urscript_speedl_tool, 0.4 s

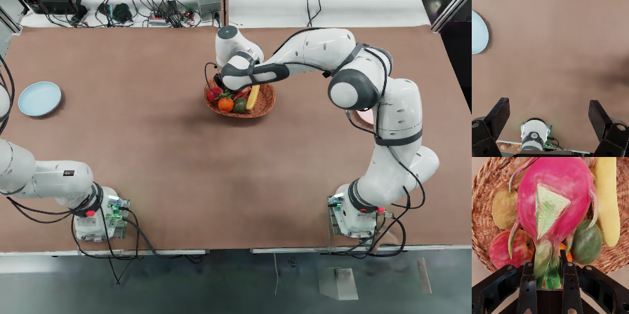R -23 994 713, -1 100 0, 86 0 -50, 28. L -550 603 742, 0 100 -4, 98 1 19, 85. Camera 1101, 1 93 37, 100 -1 0

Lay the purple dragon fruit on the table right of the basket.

speedl(in_tool([0.001, 0.001, 0.000, 0.00, 0.00, 0.00]), a=5) # right
rq_move(255) # right
speedl(in_tool([0.000, 0.000, 0.000, 0.00, 0.00, 0.00]), a=5) # left
rq_move(0) # left
